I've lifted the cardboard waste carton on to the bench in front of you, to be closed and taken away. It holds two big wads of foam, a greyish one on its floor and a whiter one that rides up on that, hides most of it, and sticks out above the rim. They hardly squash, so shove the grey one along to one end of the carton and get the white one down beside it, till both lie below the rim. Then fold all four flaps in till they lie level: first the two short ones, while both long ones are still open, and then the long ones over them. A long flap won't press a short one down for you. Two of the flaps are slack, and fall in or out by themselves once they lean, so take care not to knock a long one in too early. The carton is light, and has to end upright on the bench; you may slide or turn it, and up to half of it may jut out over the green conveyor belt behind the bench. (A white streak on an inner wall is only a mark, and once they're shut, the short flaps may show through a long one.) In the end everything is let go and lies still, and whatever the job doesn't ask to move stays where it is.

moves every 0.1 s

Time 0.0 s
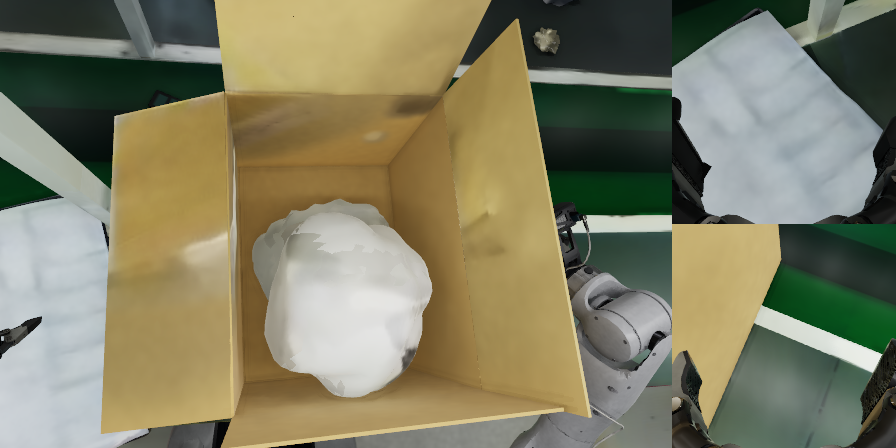C574 R609683289466561572591501542121e614686180 L390706257528558577594501465121e411692146

L509490500500504500492
L519479501500508500492
L528468502501512500482e469477493
L534463501501514500486e462471494
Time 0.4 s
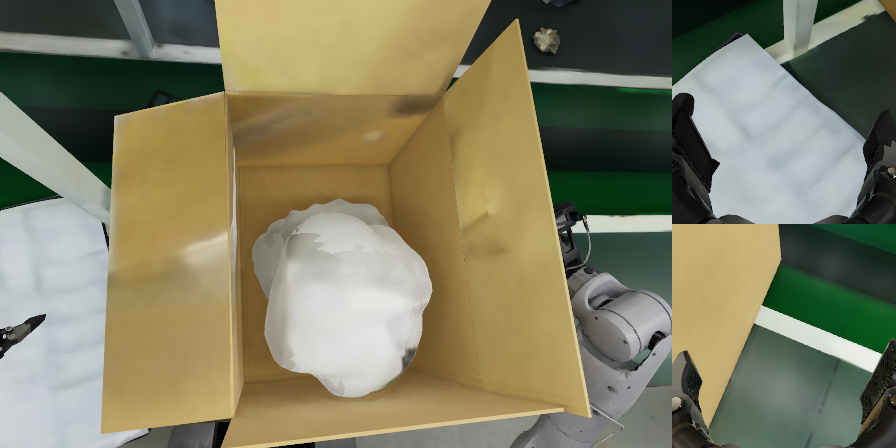C574 R609683289466561572591501542121e614686180 L398696258538556574589500454105e403687145

L536462500500515501478
L537461500500515500485
L537460501500515500478
L536460502500515501485e465465515
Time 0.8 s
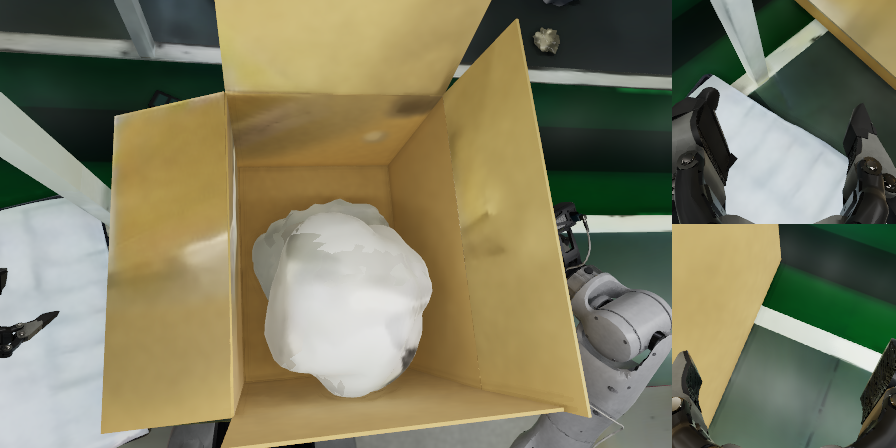C574 R609683289466561572591501542121e614686180 L414679259554555564577499436078e390676148

L537460502501515501479e467463517
L537463500501515500485
L540466497501515500480
L542468495501514500487
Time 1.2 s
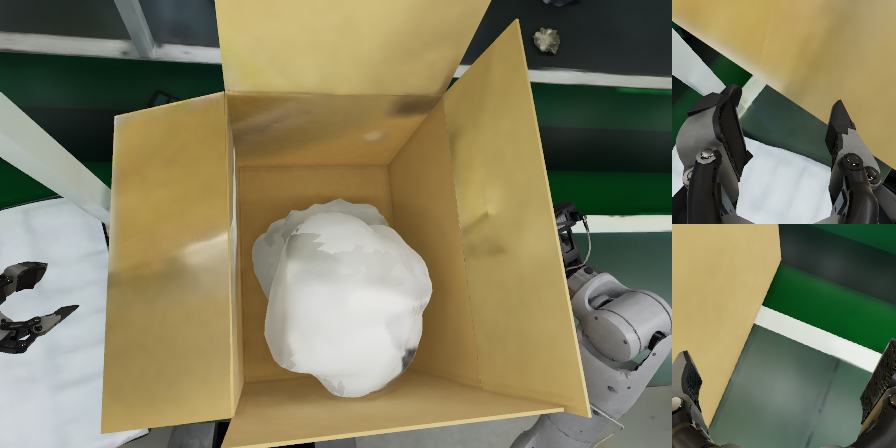C574 R609683289466561572591501542121e614686180 L430664258567554551561499421053e379663155

L539475493501511500483
L534482493501509500489
L533485492500509500494
L519492495500505500500
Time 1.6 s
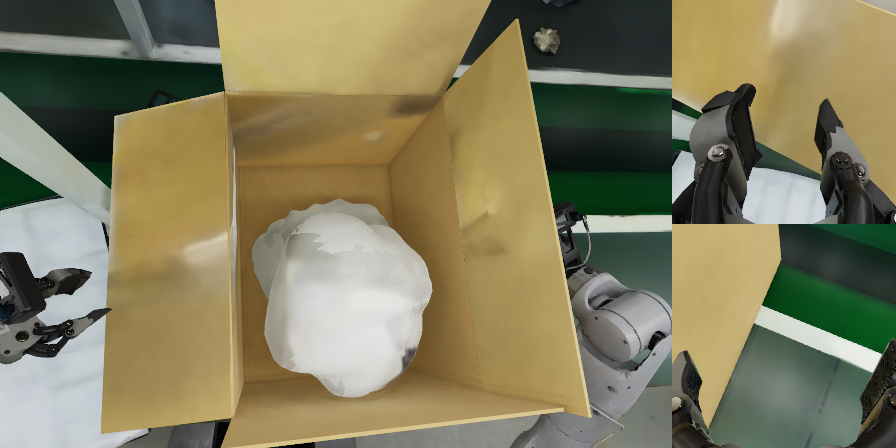C574 R609683289466561572591501542121e614686180 L444656255573553543551500414040e375654161

L519492495500505500490
L528489493500507500490
L533486491501509500494
L520492494500505500500
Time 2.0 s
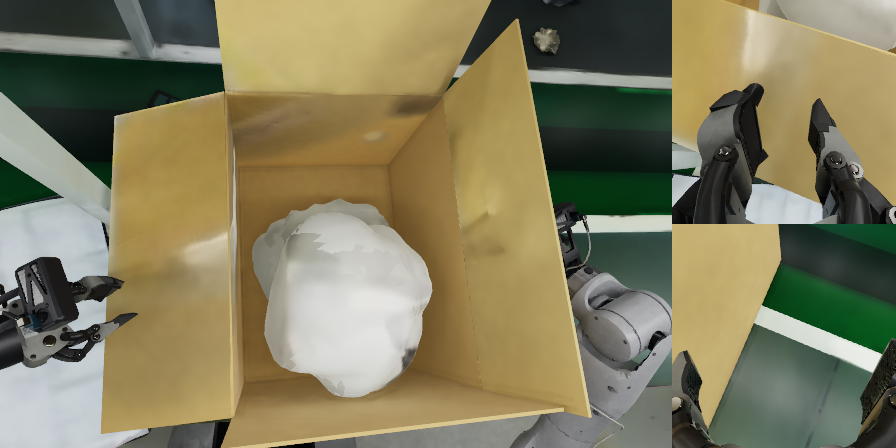C574 R609683289466561572591501542121e614686180 L454652253577553536542499409030e372646165

L519493494500505501489
L528489492500507500489
L533487491501508500494
L519494494500505501500
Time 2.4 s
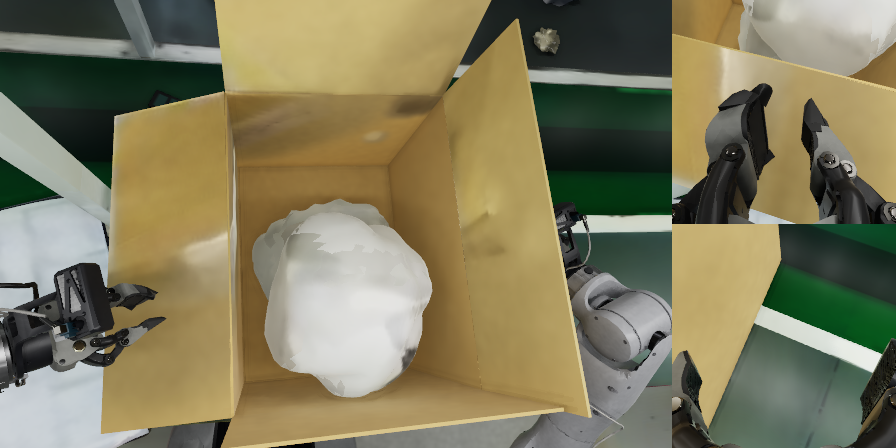C574 R609683289466561572591501542121e614686180 L464648250580552529534500406020e371632169

L519494494500505501490
L527489493500507500490
L529489491500508501494
L518495494500505501500
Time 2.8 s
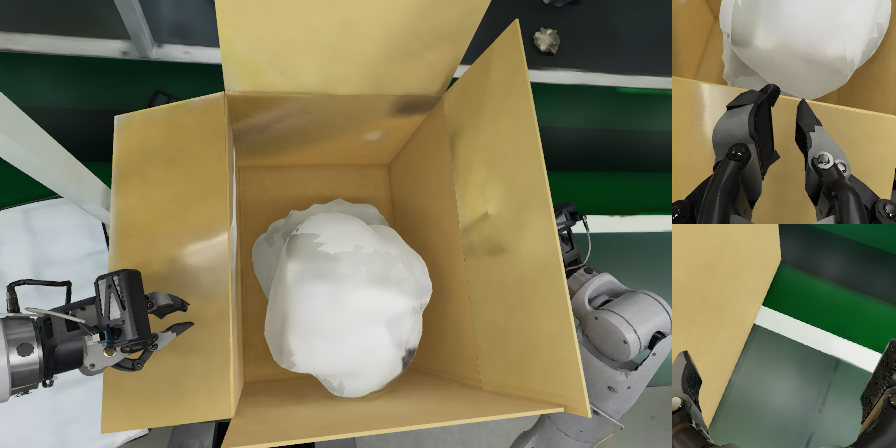C574 R609683289466561572591501542121e614686180 L474643248583552523526500404011e372617173

L515496495500504500489
L517494495500504500489
L515495495500504501500
L512496497500503500500
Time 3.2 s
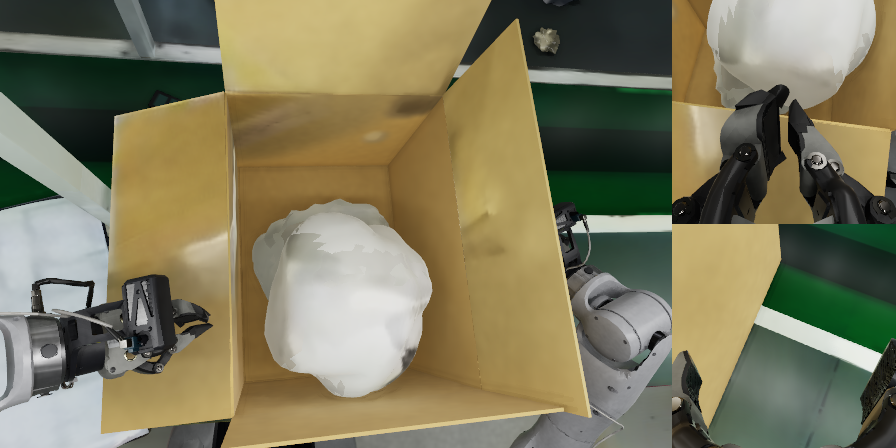C574 R609683289466561572591501542121e614686180 L480641246584552518521500402000e375608176

L510496498
L508497498500502500500
L507497498
L506498498500502500500
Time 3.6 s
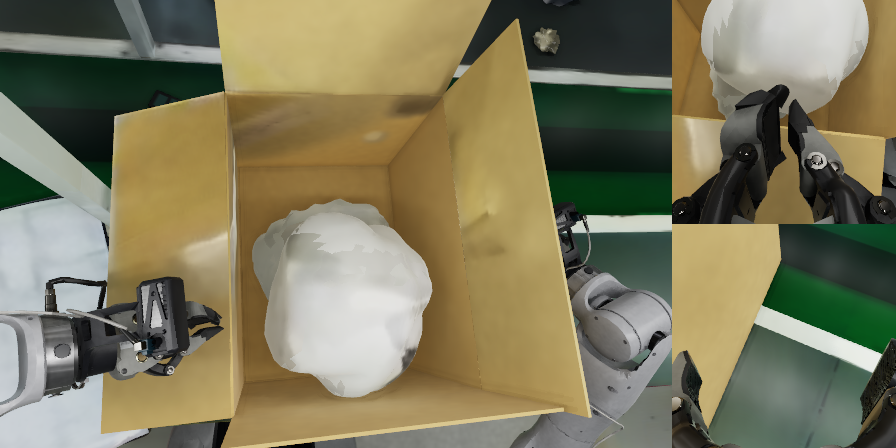C574 R609683289466561572591501542121e614686180 L484640245584552516518500402000e377604178

L506497499
L505497499500502500500
L505498499
L503499500
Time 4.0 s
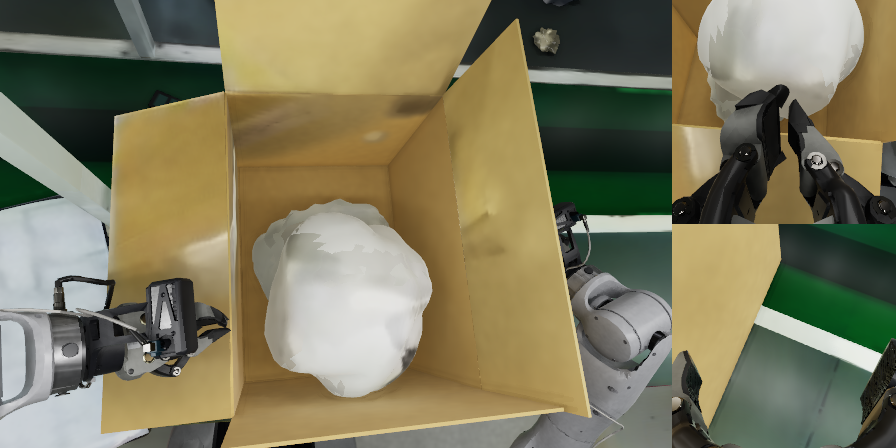C574 R609683289466561572591501542121e614686180 L485639244584552514516500401000e378602179

hold
hold
hold
L512502496497500503500
L524505491494501507500
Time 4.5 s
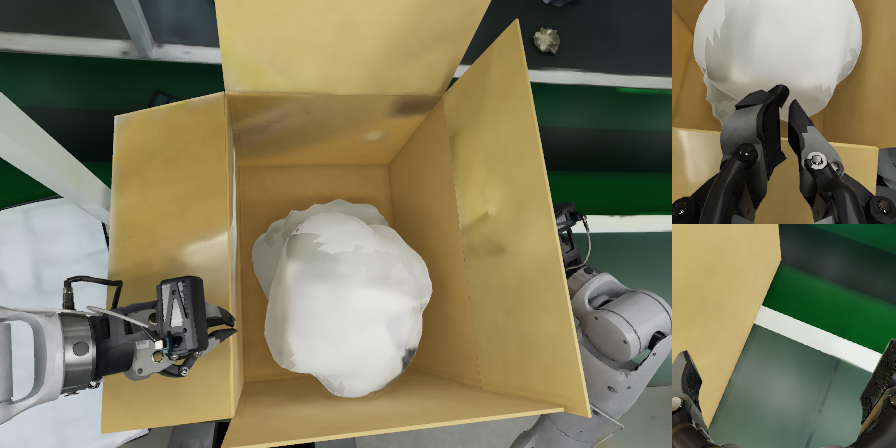C574 R609683289466561572591501542121e614686180 L489639243583554512517497401000e381598181

L531508487493502509500
L532509488493502510500
L531509488493502510500
L532509488493502510500
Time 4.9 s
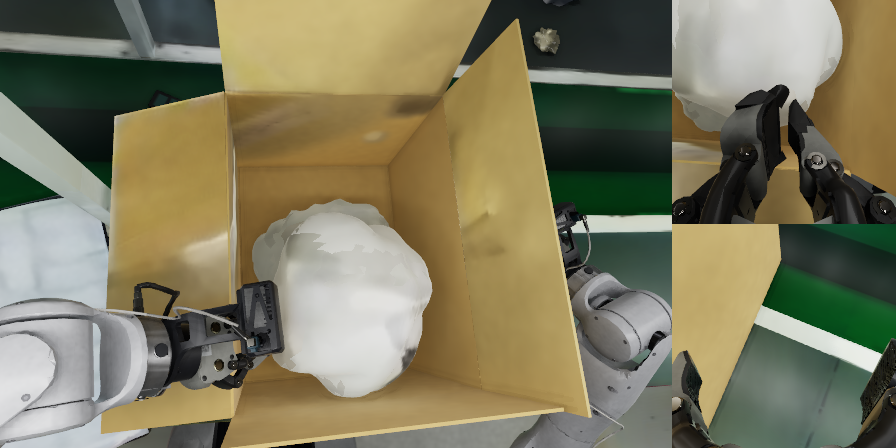C574 R609683289466561572591501542121e614686180 L501642239577564505516489402000e392584188

L532509488493502510500
L531508488494502510500
L531510489495502509500
L532511488495502508500
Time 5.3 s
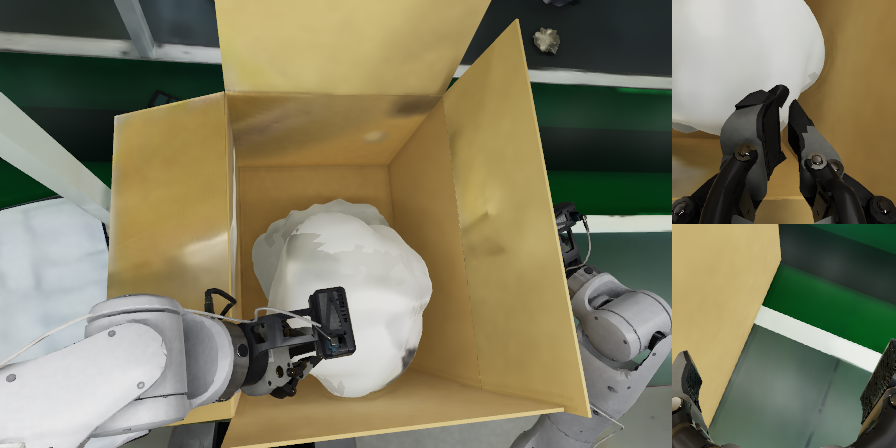C574 R609683289466561572591501542121e614686180 L514645235568573497516481403000e409574196

L531512488495502508500
L529513489496502507500
L526514491497502505500
L521513492498502504500
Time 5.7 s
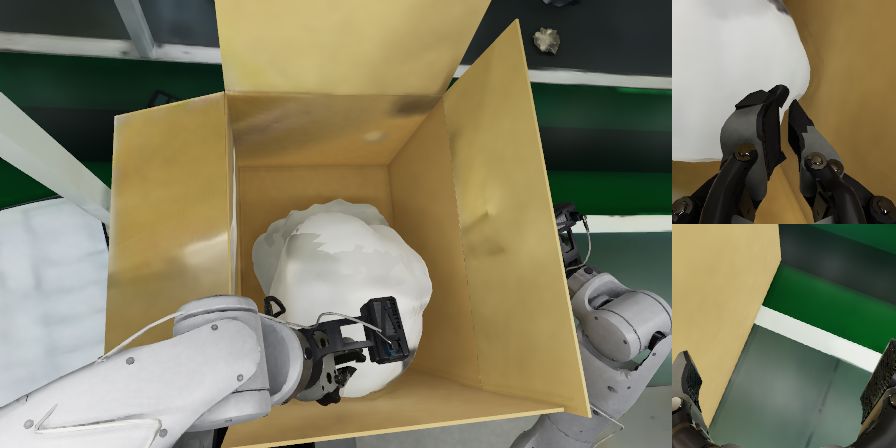C574 R609683289466561572591501542121e614686180 L527651230560579490516476404000e424571202

L517510494499501503500
L512510496
L508511497499500501500
L505510498
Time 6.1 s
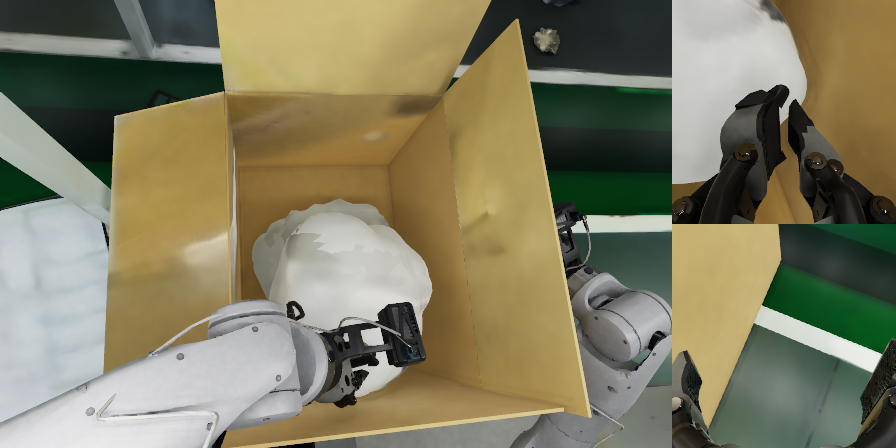C574 R609683289466561572591501542121e614686180 L532655229558580489516476404000e430571205

L505507499500501501500
L504506499
L504505499
L504505499
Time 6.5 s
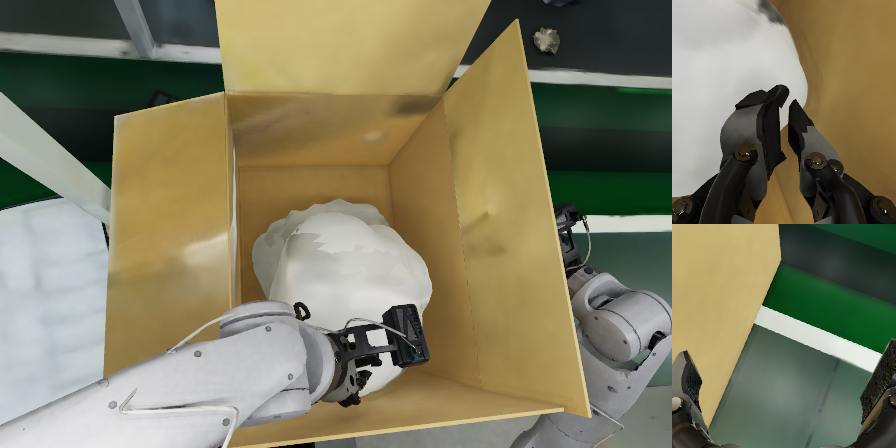C574 R609683289466561572591501542121e614686180 L533657228558581489515476404000e432571206

L504506499499500501500
L503505500
L501502500
hold
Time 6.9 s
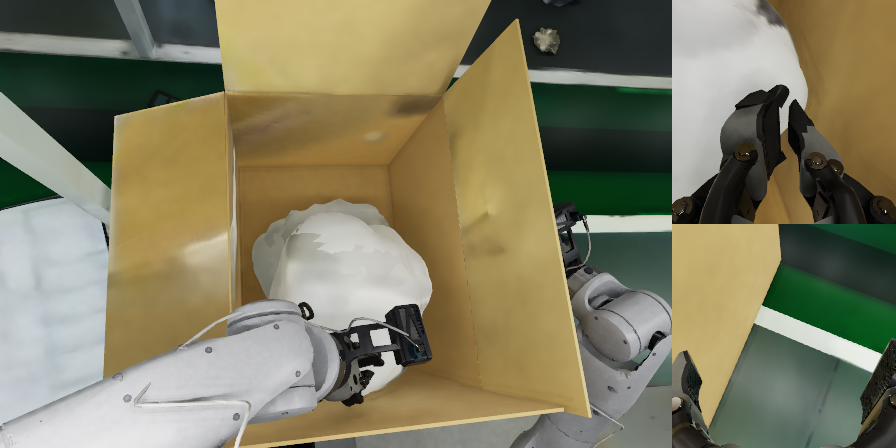C574 R609683289466561572591501542121e614686180 L534659228557581488515475404000e434572208

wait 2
L500503500
L500505500
L500506500
L499507500
L499508500
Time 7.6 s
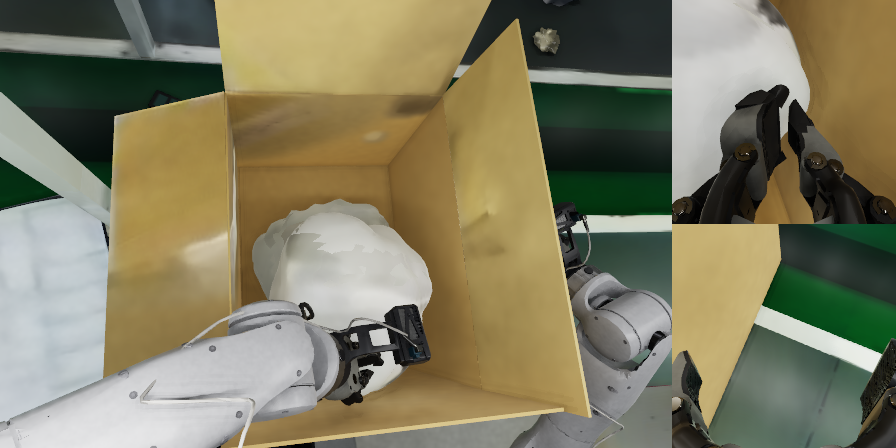C574 R609683289466561572591501542121e614686180 L535661228557581488515475404000e434572208

L499508500
L499508500
L499507500
L499507500
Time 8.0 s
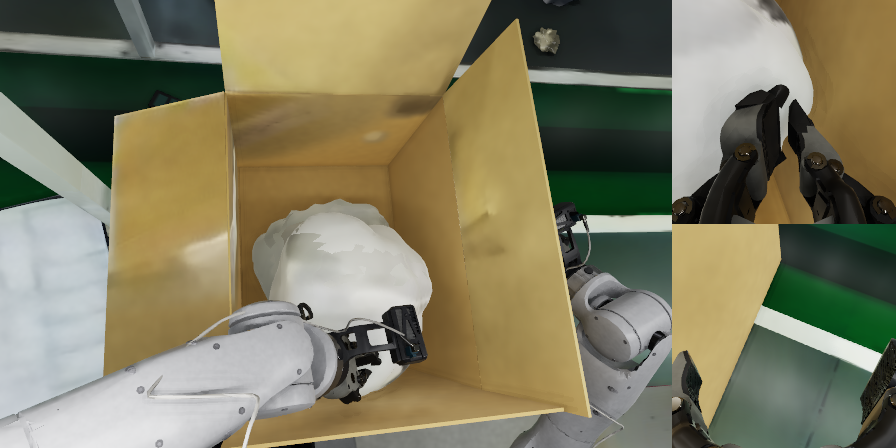C574 R609683289466561572591501542121e614686180 L535663228557581488515475404000e435573209

L499507500
L499508500
L499508500
L498508500
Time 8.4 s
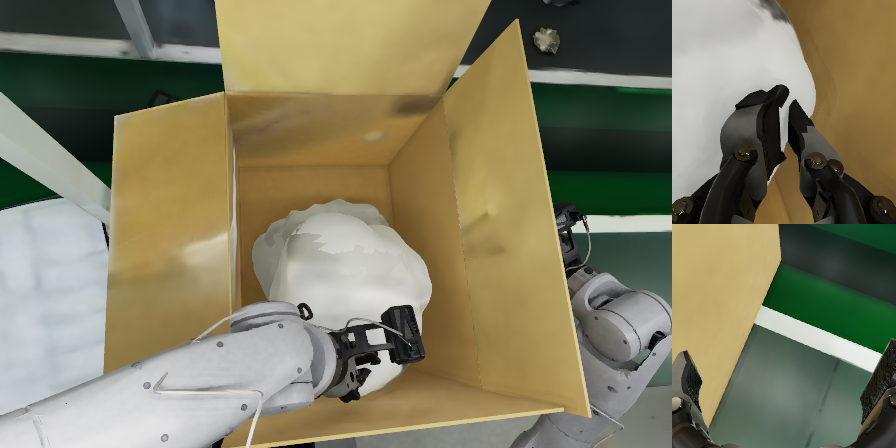C574 R609683289466561572591501542121e614686180 L535665228558581488515475404000e436574210

L498508500
L498509500
L500500500500500500500
L500500500
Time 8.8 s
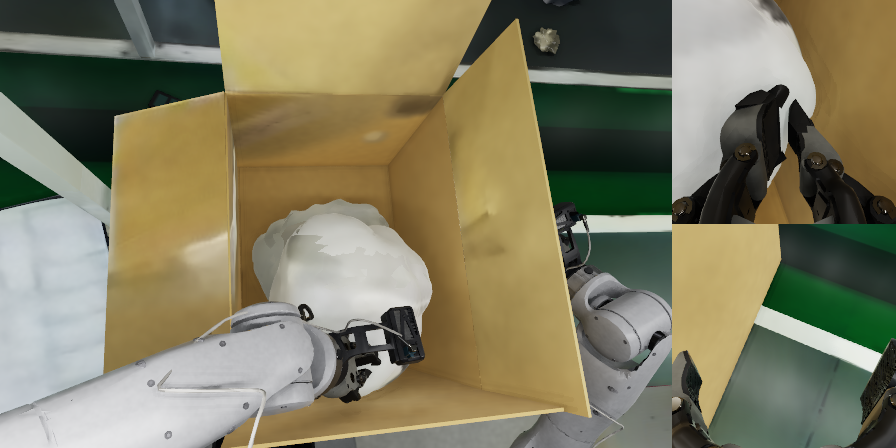C574 R609683289466561572591501542121e614686180 L535666228558580488515475404000e436574211

hold
hold
L499503505
L499505510
L498505514
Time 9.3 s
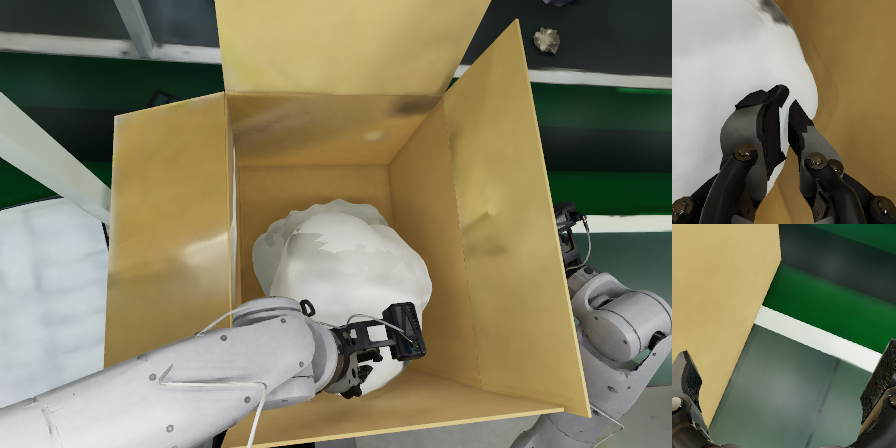C574 R609683289466561572591501542121e614686180 L536666229558580488514475404000e436575212

L497506516
L496507516
L495508516
L495508517
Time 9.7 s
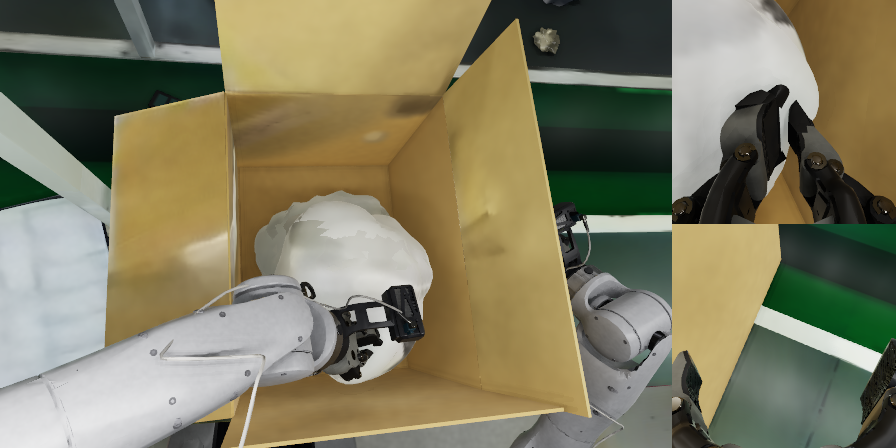C574 R609683289466561572591501542121e614686180 L536666236559580488514475404000e437577214

L494508517
L494508517
L494508517
L494502506
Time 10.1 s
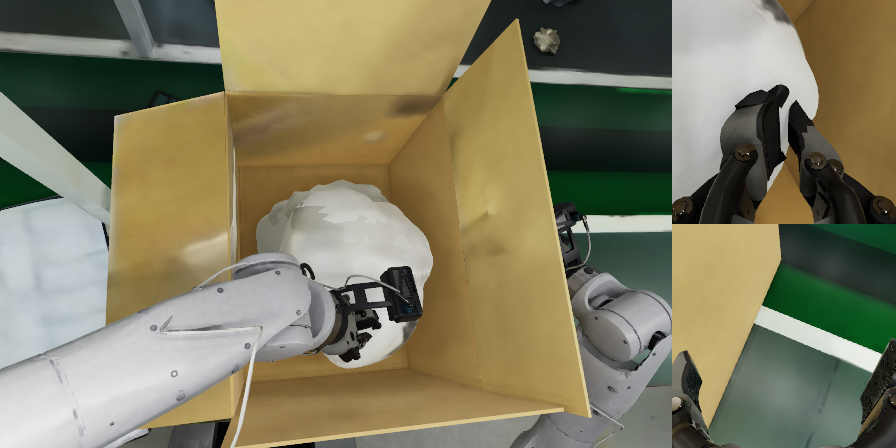C574 R609683289466561572591501542121e614686180 L536666241559579488514475404000e437578216

L494496495
L496486488
L499477485
L501468485
